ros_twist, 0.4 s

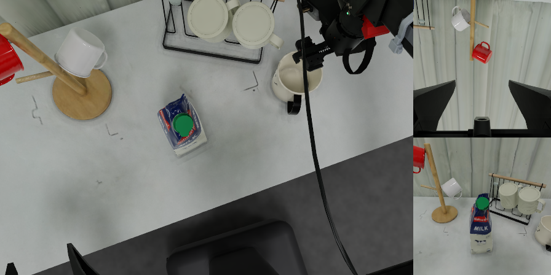R 454 -272 117, 0 1 -100, -9 100 1, 61. L 244 266 268, 100 3 -7, -3 100 -7, 84. Camera 269 24 761, 15 -5 -99, -29 -96 0

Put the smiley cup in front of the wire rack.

right_twist: {linear: {x: -0.001, y: 0.000, z: 0.000}, angular: {x: 0.00, y: 0.00, z: 0.00}}
right_gripper: {position: 0.060}
left_twist: {linear: {x: 0.000, y: 0.000, z: 0.000}, angular: {x: 0.00, y: 0.00, z: 0.00}}
left_gripper: {position: 0.084}
